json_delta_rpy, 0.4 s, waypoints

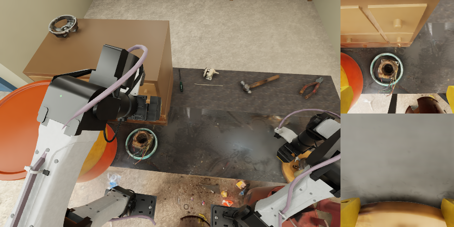R 293 -460 14, -12 -5 -99, 63 -78 -4, 80. L 272 161 384, 47 2 -88, 1 -100 -2, 94. Camera 56 9 795, 44 11 -89, 13 -99 -6

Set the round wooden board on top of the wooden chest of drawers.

{"right": {"position": {"x": -0.6, "y": -6.7, "z": -0.3}, "rotation": {"roll": -1.2, "pitch": 0.3, "yaw": 0.2}, "grip": 0.85}, "left": {"position": {"x": 0.1, "y": 0.0, "z": 0.1}}}
